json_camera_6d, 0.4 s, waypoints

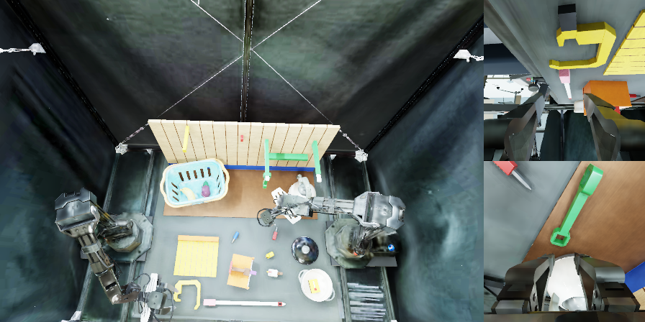R 201 200 1204, 16 26 95, -52 -80 31, 25. L -246 504 1012, 73 37 58, 11 -89 44, 44. Camera 1228, 2 -44 -90
{"right": {"position": [0.201, 0.200, 1.204], "rotation": [-0.841, 0.542, -0.008, -0.518, -0.799, 0.305], "gripper": 0.025}, "left": {"position": [-0.246, 0.504, 1.012], "rotation": [-0.679, 0.254, 0.689, 0.112, -0.892, 0.438], "gripper": 0.044}}

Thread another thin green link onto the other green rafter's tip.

{"right": {"position": [0.188, 0.207, 1.203], "rotation": [-0.983, 0.096, -0.156, -0.156, -0.887, 0.434], "gripper": 0.027}, "left": {"position": [-0.246, 0.504, 1.012], "rotation": [-0.679, 0.253, 0.689, 0.111, -0.892, 0.437], "gripper": 0.044}}
